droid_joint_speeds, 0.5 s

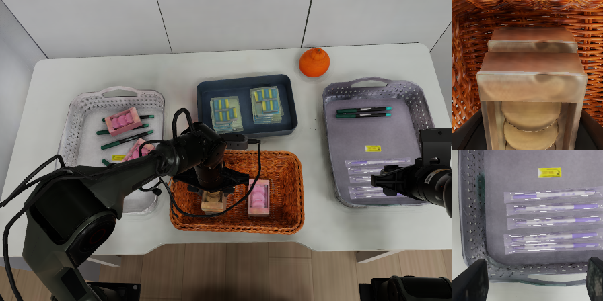R joints -2 52 -35 -1 48 0, 218 -313 203, 46 -3 -89, -5 -100 0, 64. L joints -42 110 -68 0 56 -38, 240 67 79, -9 1 -100, -9 -100 0, 51. Camera -2 1 864, 40 4 -92, -3 -100 -6

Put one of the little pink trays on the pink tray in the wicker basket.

[0.00, 0.00, 0.00, 0.00, 0.00, 0.00, 0.35, 0.01, -0.05, -0.03, 0.00, 0.07, -0.01, 0.35]
